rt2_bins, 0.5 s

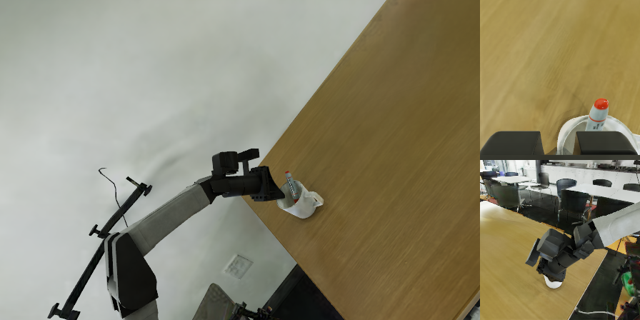R 533 125 76, 55 -3 -83, 13 -98 12, 5. Camera 372 -399 547, 28 84 -46, 46 -54 -71

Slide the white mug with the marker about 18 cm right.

0 129 82 129 129 127 133 255
